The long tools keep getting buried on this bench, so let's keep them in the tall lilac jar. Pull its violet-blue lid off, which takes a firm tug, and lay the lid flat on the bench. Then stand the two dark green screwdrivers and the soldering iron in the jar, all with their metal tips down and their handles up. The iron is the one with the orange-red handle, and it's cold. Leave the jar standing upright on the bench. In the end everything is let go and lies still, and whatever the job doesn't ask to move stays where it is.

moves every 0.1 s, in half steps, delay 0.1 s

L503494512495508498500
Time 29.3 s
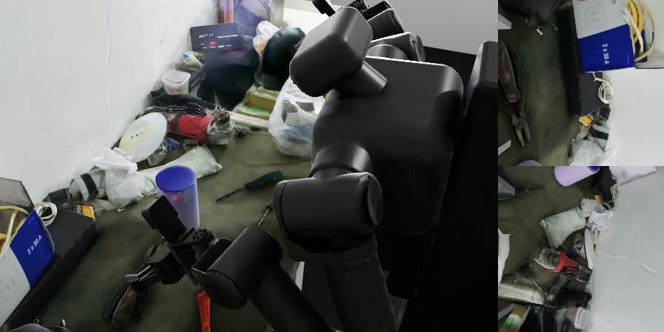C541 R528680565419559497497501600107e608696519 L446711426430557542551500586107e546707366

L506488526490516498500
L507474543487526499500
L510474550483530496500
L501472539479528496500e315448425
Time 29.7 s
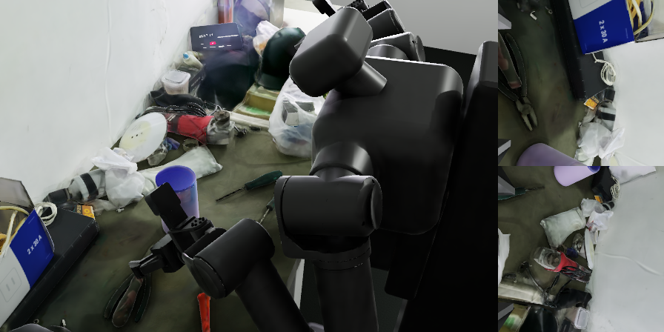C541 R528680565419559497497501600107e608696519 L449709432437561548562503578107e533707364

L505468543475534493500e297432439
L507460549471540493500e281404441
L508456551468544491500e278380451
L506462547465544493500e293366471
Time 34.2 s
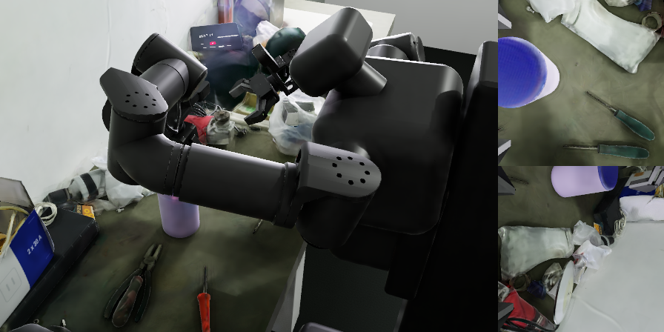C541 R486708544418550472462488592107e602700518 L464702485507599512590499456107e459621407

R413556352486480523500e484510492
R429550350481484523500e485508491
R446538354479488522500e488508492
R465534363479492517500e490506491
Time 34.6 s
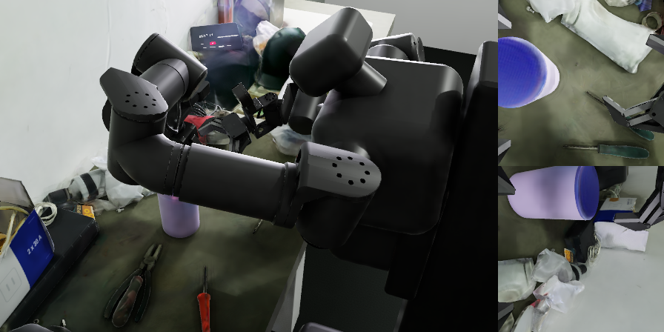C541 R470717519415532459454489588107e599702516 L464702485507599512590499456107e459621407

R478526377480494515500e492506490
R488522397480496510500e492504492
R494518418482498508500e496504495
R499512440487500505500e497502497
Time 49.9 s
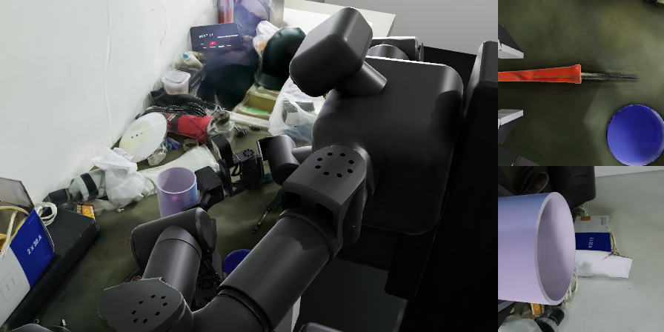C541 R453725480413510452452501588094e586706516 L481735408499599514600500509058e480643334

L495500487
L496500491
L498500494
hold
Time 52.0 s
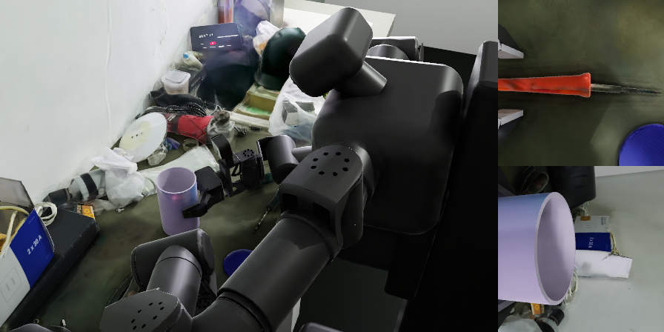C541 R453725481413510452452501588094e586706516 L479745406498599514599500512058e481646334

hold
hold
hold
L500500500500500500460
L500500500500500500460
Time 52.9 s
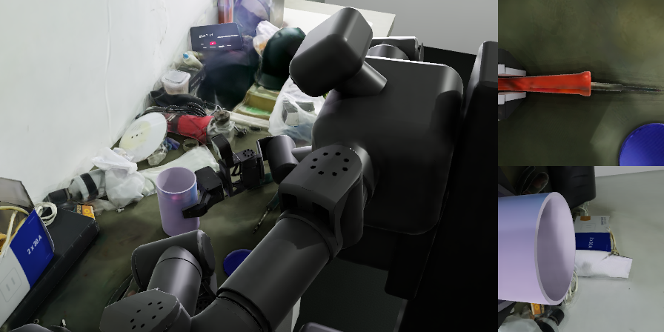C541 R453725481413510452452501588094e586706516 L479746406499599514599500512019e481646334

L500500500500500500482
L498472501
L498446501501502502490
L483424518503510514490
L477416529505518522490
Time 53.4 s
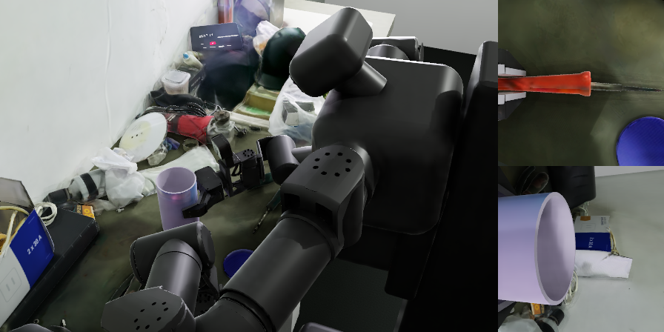C541 R453725481413510452452501588094e586706516 L479739406498599513599501511019e481644333

L475428539507526527490
L474444541506528530490
L477450540505528528490
L476450540505528528490
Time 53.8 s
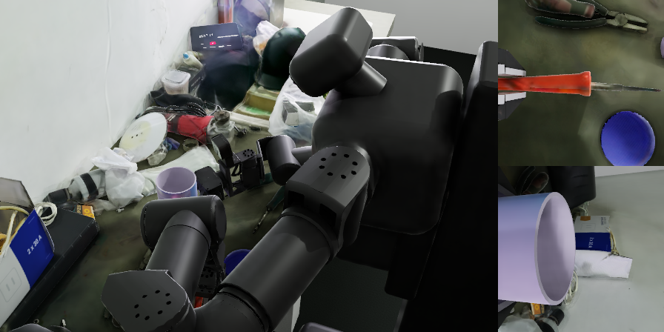C541 R453725481413510452452501588094e586706516 L475726413482597518598519494019e479641335

L477450540505528528490
L477450540506530530490
L477450538505530528490
L480452536505528528490
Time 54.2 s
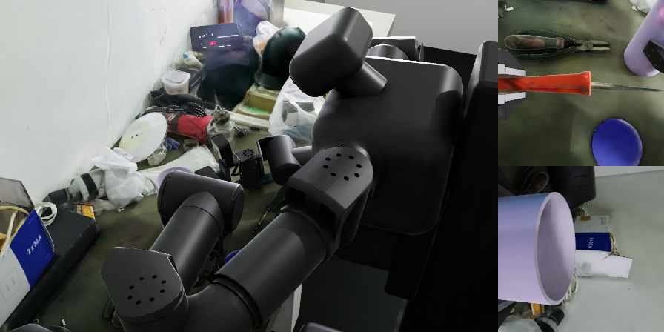C541 R453725481413510452452501588094e586706516 L470717421468591527589539475019e476638338

L479452539505528528490
L483454537503528527490
L482454535503528529490
L484456535505528528490
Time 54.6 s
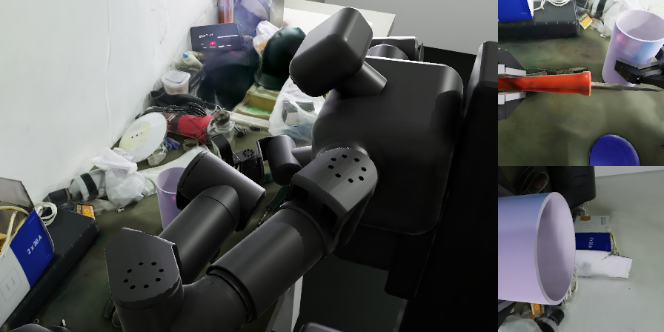C541 R453725481413510452452501588094e586706516 L465707429456582538572557461019e474633340

L484460530503528527490
L475456528501526530490
L475456528501526530490
L477458529501526530490
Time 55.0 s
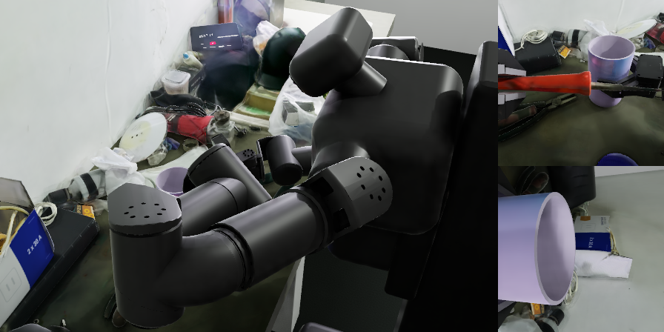C541 R453725481413510452452501588094e586706516 L462698437450571550550571451019e474616345

L481460527503526529490
L482462529503526529490
L481466527503524527490
L482466529503526527490
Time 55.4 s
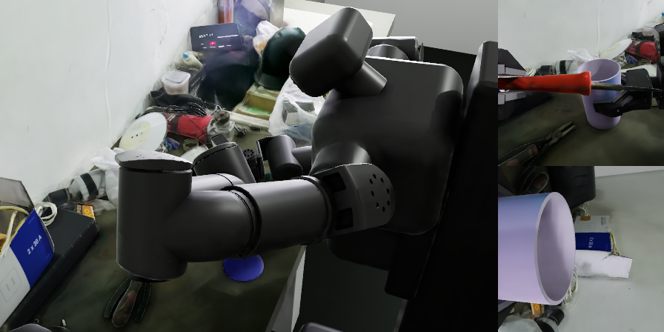C541 R453725481413510452452501588094e586706516 L458690444448558563524580446019e476603351

L482466529503526529490e513442542
L481466527503526529490e513446547
L482468529501526528490
L481468527501524530490
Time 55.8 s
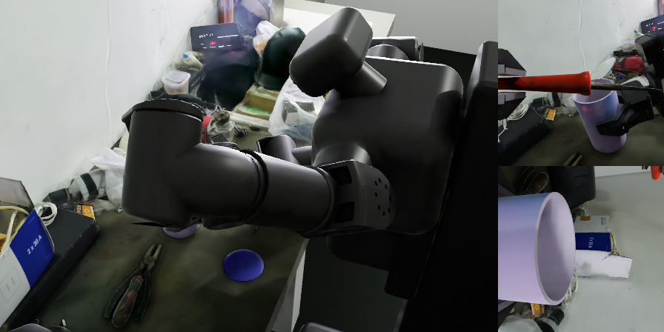C541 R453725481413510452452501588094e586706516 L456683451451545575496584446019e478593359

L484468530503526529490
L484470530503526527490
L484470528503526529490
L484470530505526528490
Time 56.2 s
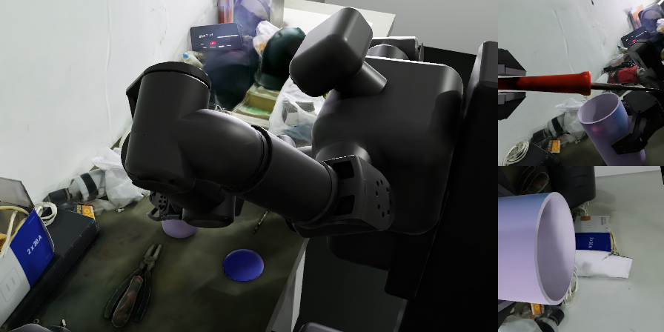C541 R453725481413510452452501588094e586706516 L453676458459534585468582452019e479587367

L486476529503526527490
L486476529503526529490e499486550
L488476529503526529490e496488549
L488478529503526529490
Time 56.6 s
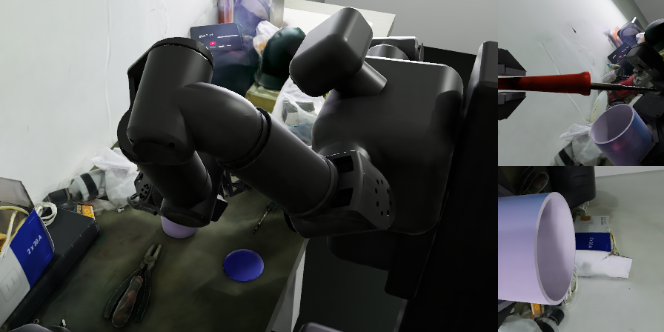C541 R453725481413510452452501588094e586706516 L451671464469524592447576463019e479584374

L488478529503526529490
L488478529503526527490
L489478531504526526490
L489478531505526528490e487514510
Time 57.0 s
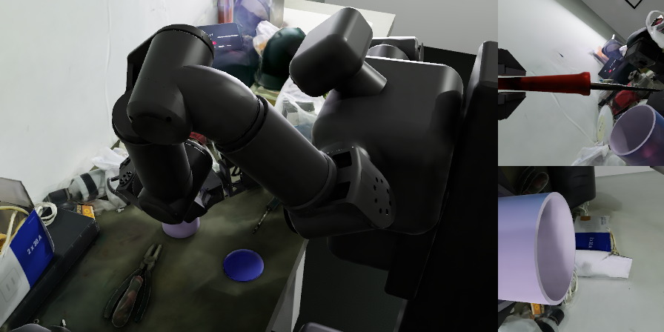C541 R453725481413510452452501588094e586706516 L450665471487516598424562480019e478584383

L489478531503526529490e484516502
L486474529505524528490
L487474531505526528490
L492476534505526528490
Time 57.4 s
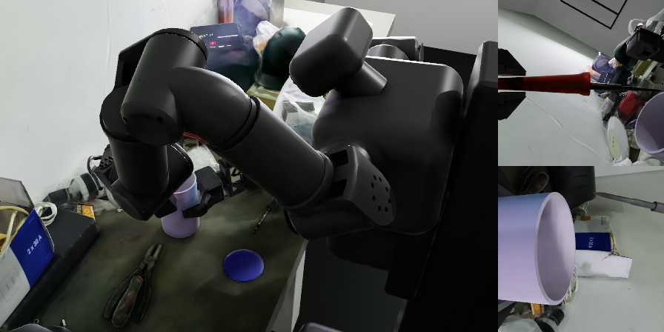C541 R453725481413510452452501588094e586706516 L448661476501512599412547495019e476586385

L490476534505526528490e481524495
L492476534505528528490e477528486
L483474527508520525490
L491478525507520521490
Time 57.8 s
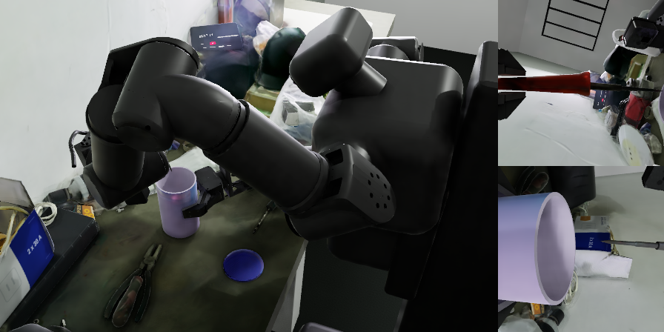C541 R453725481413510452452501588094e586706516 L447656483520511597405526517019e472589386

L497488514503512512490
L498494505e495508487
Le495506483
L496494502
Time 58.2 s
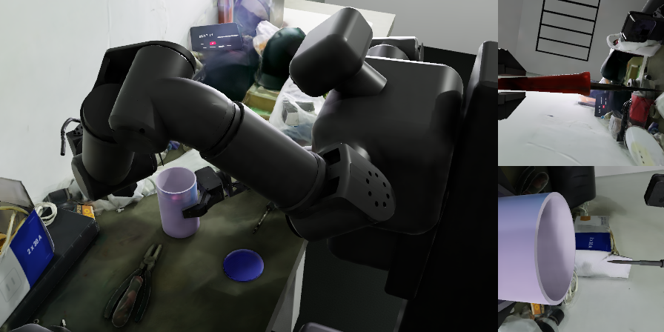C541 R453725481413510452452501588094e586706516 L446655486527512596405519524019e471591387

L499496503
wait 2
L503520501
L506544500
L512570497e468550490
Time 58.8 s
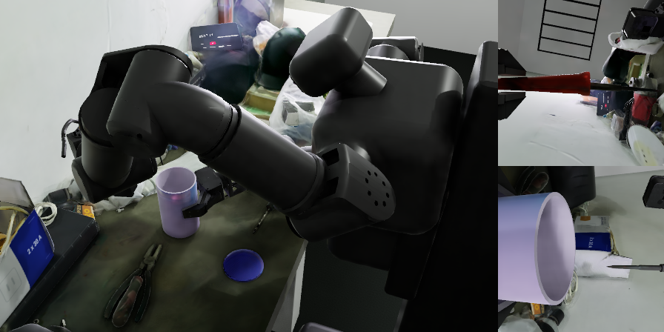C541 R453725481413510452452501588094e586706516 L446655486526511596405518524019e470592387

L512578497e463562485
L507566497
L511564500
L512572497
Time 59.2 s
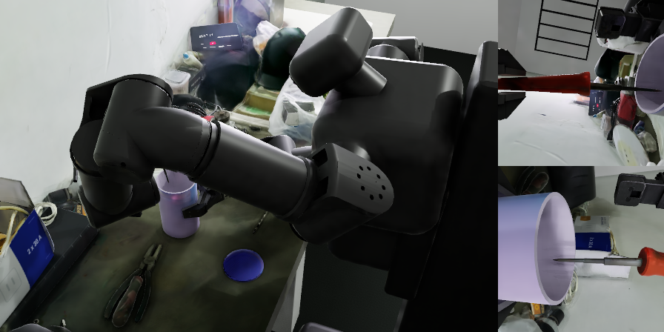C541 R453725481413510452452501588094e586706516 L448670486526511596405519524019e463604386

L514576497e474564489
L512576497e475570482
L507568497
L511564500
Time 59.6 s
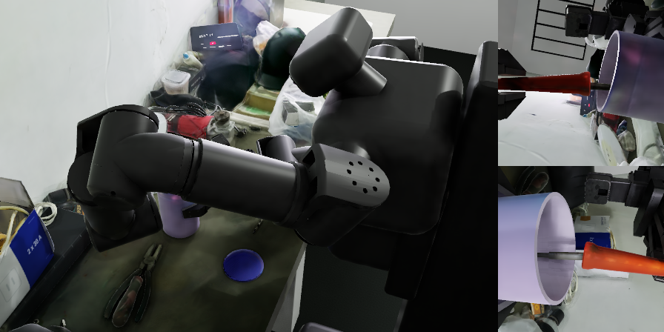C541 R453725481413510452452501588094e586706516 L450684485526511596405519524019e459615386

L508544499
L508538499e493538483
L506536500e493542479
L504532498
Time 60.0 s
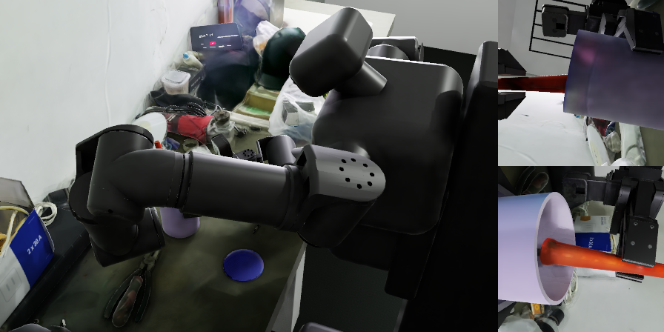C541 R453725481413510452452501588094e586706516 L452693485526511596405519524019e457624387

L504526498
L504522498
L504518500e499522487
L504514500e499520483
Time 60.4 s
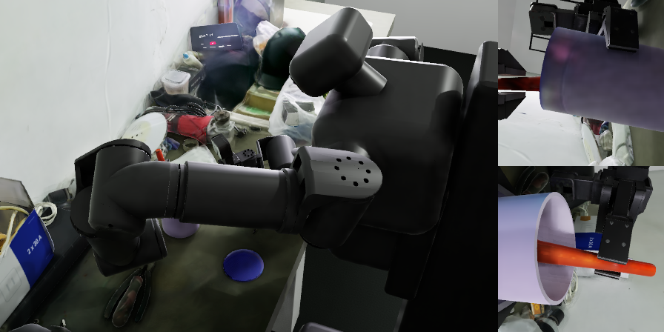C541 R453725481413510452452501588094e586706516 L453698485526511596405519524019e456629386

L500512500
L503512501
L504512498
L504510500
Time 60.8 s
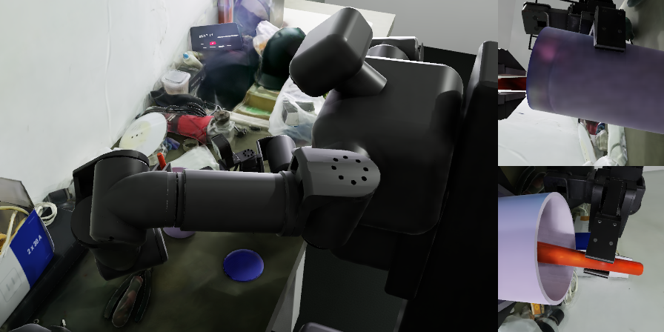C541 R453725481413510452452501588094e586706516 L453701485526511596405519523019e456632384

L503506501
Le501506491
Le501504491
hold
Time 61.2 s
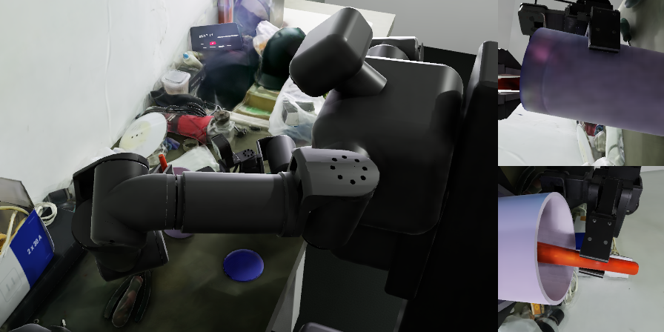C541 R453725481413510452452501588094e586706516 L453702485526511596405519524019e456633384

hold
hold
L500500500500500500522
L500500500500500500522
L500500500500500500519
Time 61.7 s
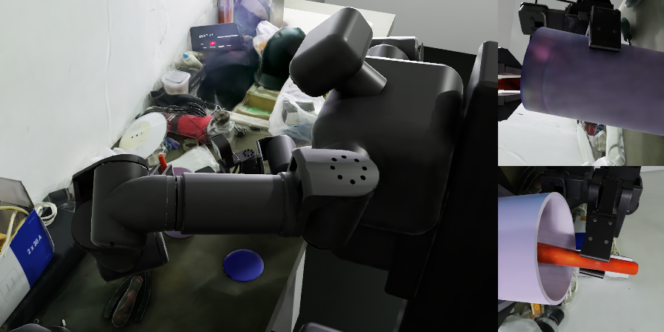C541 R453725481413510452452501588094e586706516 L453702485526511596405519524020e456634383

L500500500500500500506
L495486483
L491474467
L485456448
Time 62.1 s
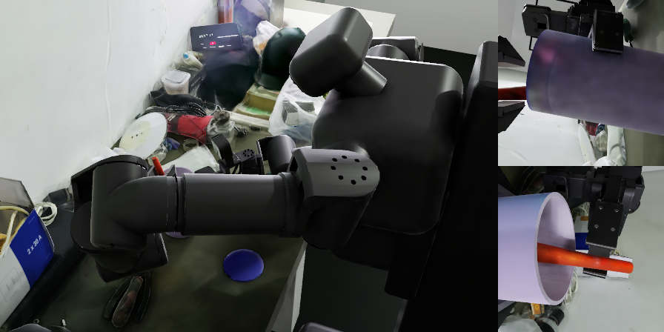C541 R453725481413510452452501588094e586706516 L453701484526511596405519524039e456633382

L485448437e519460421
L481442432e526464411
L480438435
L482446447
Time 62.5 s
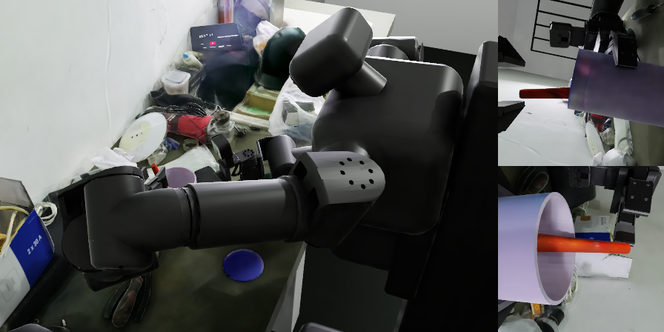C541 R453725481413510452452501588094e586706516 L450690471526511596405520524039e460626367

L486460456
L492478475e519496462
L496492491e510504476
L500496500
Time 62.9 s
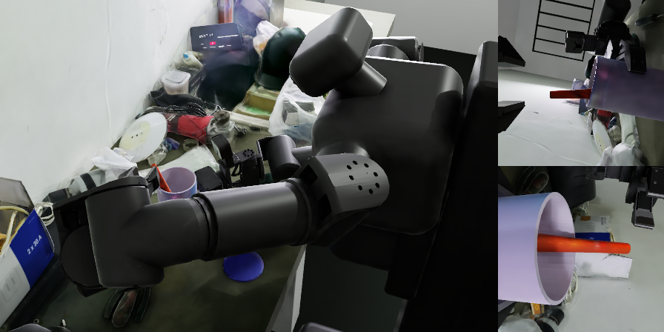C541 R453725481413510452452501588094e586706516 L447684463526511596405519524039e464622358

hold
hold
R500500500500500500514
R500498500500500500514
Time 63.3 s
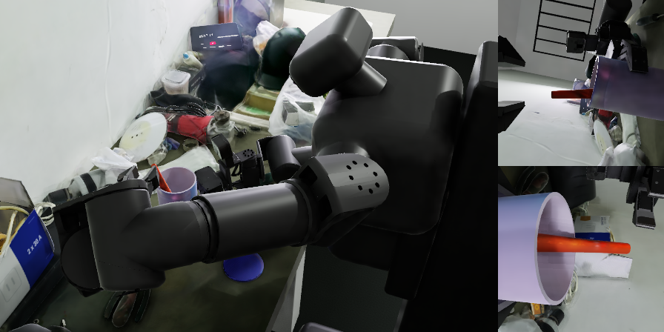C541 R453725480413510452452501588094e586706516 L447684463526511596405519524039e464622357

R500498500502500499511
hold
R517492510
R534478519
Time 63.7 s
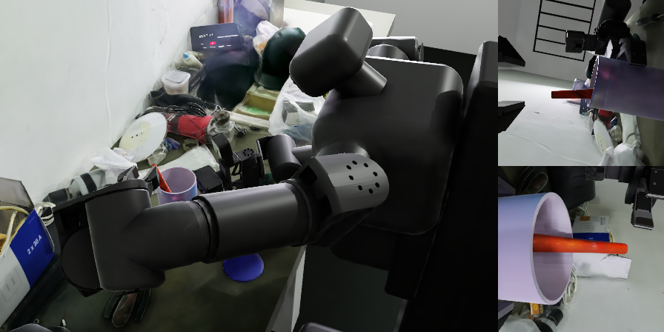C541 R453724480413510452452500588106e586706516 L447684463526511596405519524039e464622357

R553464530
R564458534
R567456537
R569456536
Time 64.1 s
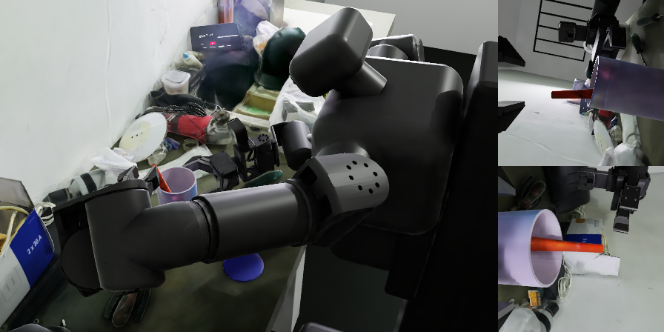C541 R464716487413510452452500588106e597701522 L447684463526511596405519524039e464622357

R558462530500500500460
R549470525500500500460
R527486513499500498460
R510498502501500497467
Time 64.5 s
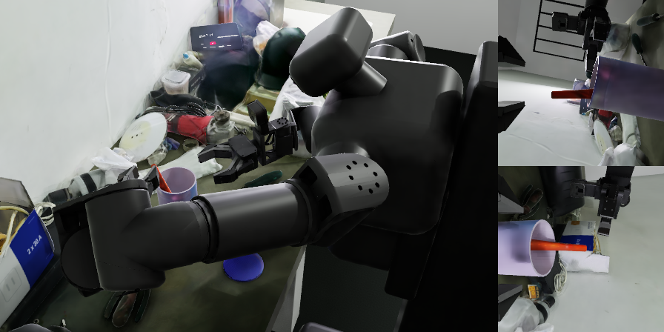C541 R474709492413509452452500588079e607694526 L447684463526511596405519524039e464622357

R502502499502500499480
R502500499500500500489
hold
hold
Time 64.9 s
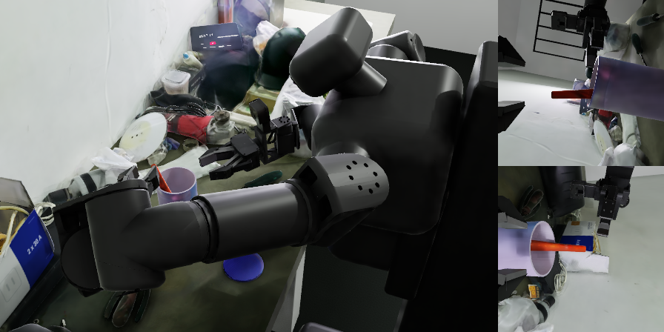C541 R475708492413510452452500588047e609693526 L447684463526511596405519524039e464622357

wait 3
R502500504503500501500e502498504
R505500511510500502500e504492509
R511498521519500505500e509484518
R517494532530498509500e515474526
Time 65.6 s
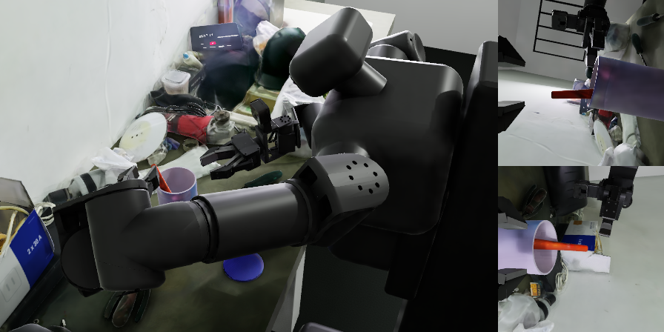C541 R475708493413511453452498588046e609692527 L447684463526511596405519524039e464622357

R522492537538494513500e518466534
R528488536545492514500e519458540
R532484530552488515500e518448544
R536482520557480518500e516440550
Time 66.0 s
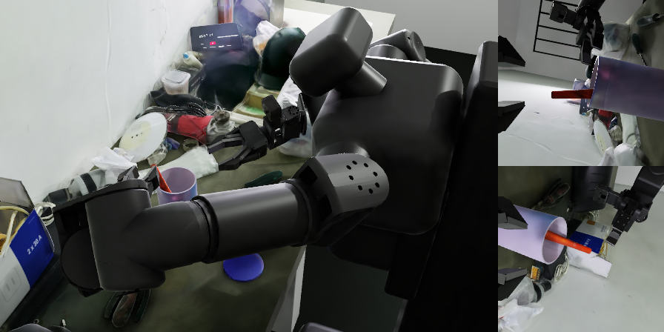C541 R480706501413517453450466580046e613684535 L447684463526511596405519524039e464622357

R542482508562472520500e510434554
R549486493565464521500e504426557
R555492477567456520500e496422558
R564502465567446520500e486420560
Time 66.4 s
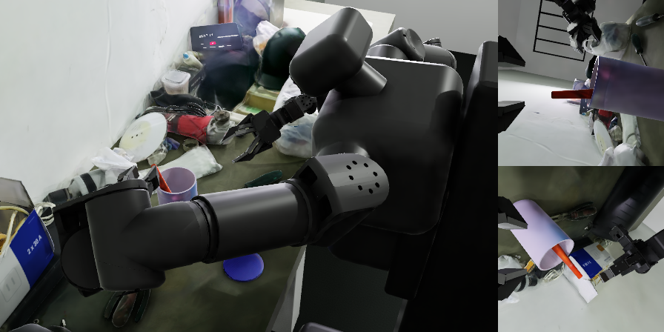C541 R488703502420526446445433550046e615672544 L447684463526511596405519524039e464622357

R573514457566438518500e474420558
R583528455565432516500e463420556
R595538457564424513500e451422555
R602550469561418512500e441428550
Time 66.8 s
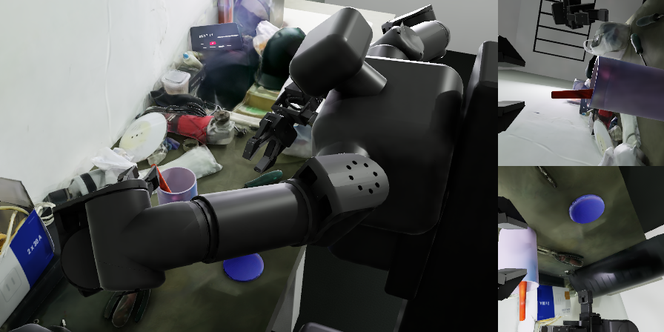C541 R505707493446549432451416478046e608654557 L447684463526511596405519524039e464622357

R604558485558416511500e431436543
R603560503555414508500e425444538
R595558519552414506500e418452532
R579554539549416508500e415462524
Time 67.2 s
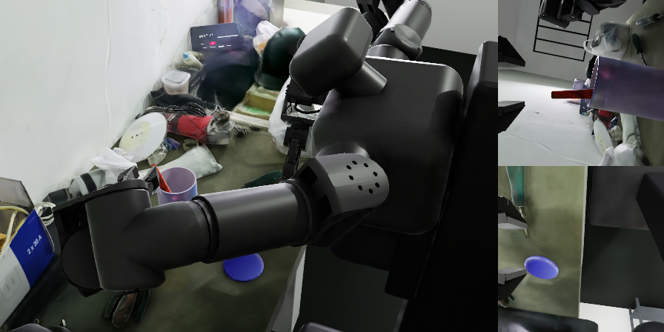C541 R527719492483576437489435424046e594642566 L447684463526511596405519524039e464622357

R561550548547418509500e413472519
R539544558543424510500e412480512
R517536558539428510500e414488507
R497528555535434512500e418496501
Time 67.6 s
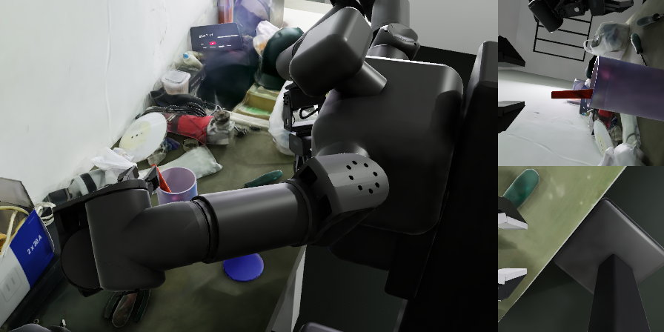C541 R537730503506593465540465415046e577636569 L447684463526511596405519524039e464622357

R480520547531442513500e426502498
R472514537527450513500e431506496
R464512528522456512500e439510493
R462508518518464512500e449510491
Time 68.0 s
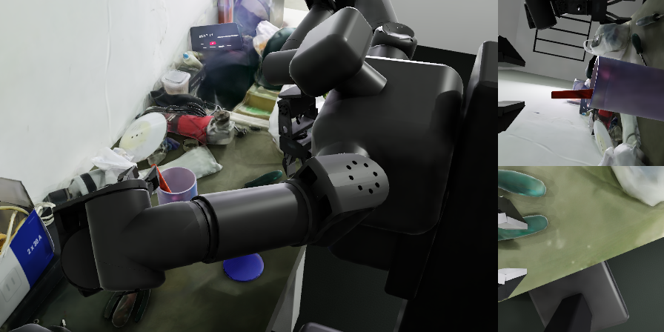C541 R533734513506599490574488433046e562636569 L447684463526511596405519524039e464622357

R465504510513472510500e460510493
R474502506510480509500e472508494
R486500502506488504500e483504496
R496500500e493502499
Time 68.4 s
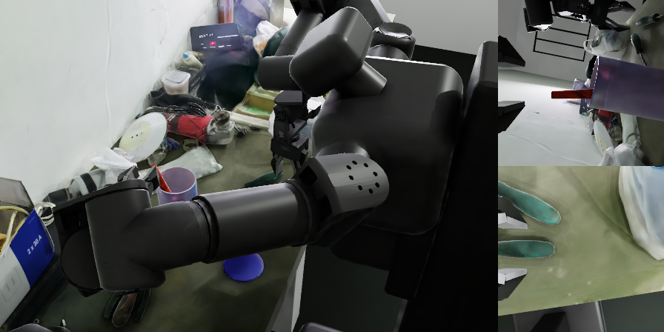C541 R527735516501600499584499446046e555637568 L447684463526511596405519524039e464622357

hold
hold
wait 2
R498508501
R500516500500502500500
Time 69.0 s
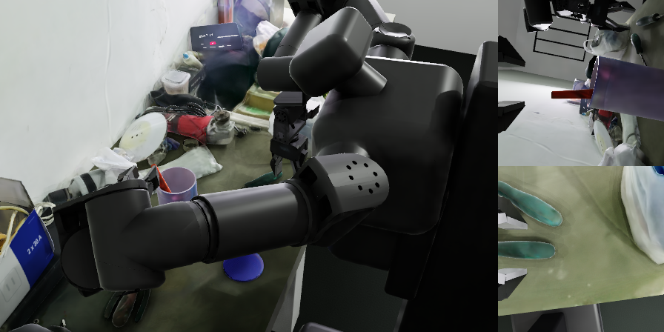C541 R526735516501600500586500448046e554638568 L447684463526511596405519524039e464622357

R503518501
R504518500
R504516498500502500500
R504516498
